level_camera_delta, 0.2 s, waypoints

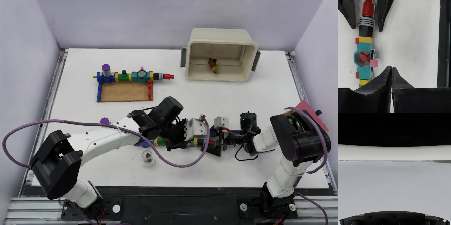R 148 929 435, -96 26 11, -11 0 -99, 59. L 64 825 373, 70 71 2, 3 0 -100, 0. Camera 954, 1 85 52, 100 -1 0

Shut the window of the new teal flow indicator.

R500500500500500500496 L501500499500501500500
